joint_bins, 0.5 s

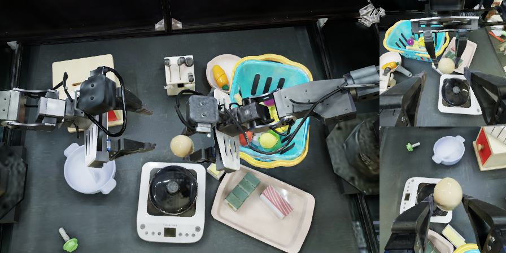R joints 1 -11 32 -5 19 7, -11 -23 208, 0 75 -66, 100 -1 -1, 42. L joints -2 -22 31 8 19 -9, -2 43 290, 0 -87 -50, -100 -1 0, 58. Camera -264 -16 890, 40 -2 -92, -8 -100 -1

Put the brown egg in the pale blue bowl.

124 125 125 146 127 105 62 128 128 128 128 128 128 255
